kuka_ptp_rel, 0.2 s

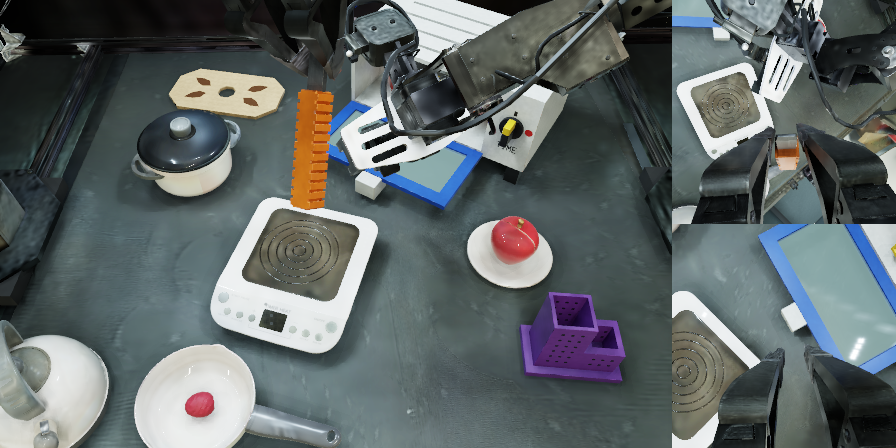R joints 9 11 18 -39 56 92, 38 -40 109, 50 26 -83, 48 -88 1, 15. L joints -11 3 -13 11 77 -72, -51 22 296, 11 -40 -91, -52 -80 29, 15. Camera -425 2 559, 63 2 -77, 1 -100 -2

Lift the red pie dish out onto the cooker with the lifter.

R: PTP_REL {A1 4.28, A2 -0.05, A3 -2.32, A4 -3.98, A5 6.13, A6 4.85}
R: GRIP(40.1)
L: PTP_REL {A1 2.31, A2 -1.49, A3 1.89, A4 -1.70, A5 1.80, A6 -2.54}
L: GRIP(0.1)
